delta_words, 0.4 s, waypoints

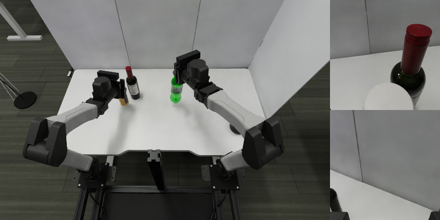R 43 607 586, -45 21 87, 89 0 46, 26. L -253 730 587, 19 39 90, 98 0 -21, 49. Camera 876, -2 85 53, 100 2 0

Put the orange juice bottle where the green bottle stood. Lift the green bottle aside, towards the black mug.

R right 23 down 23 near 78 tipnear 1 ccw 3 tipright 1 close 26 L right 94 up 8 near 20 tipaway 1 cw 8 tipright 1 close 42
